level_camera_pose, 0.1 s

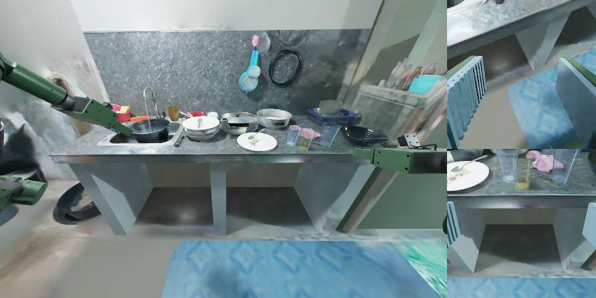R 435 242 372, 1 42 91, 100 0 -1, 86. L -342 209 469, 27 77 58, 91 0 -42, 49. Base. Head 0 31. Camera 445, -1 52 86, 100 1 0
R609561343501542591600500499086 L414552367527577558591500458049 B500500500 E500500

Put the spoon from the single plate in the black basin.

R609560343500542591600500499086 L414552367527577558591500458048 B510503499 E500499
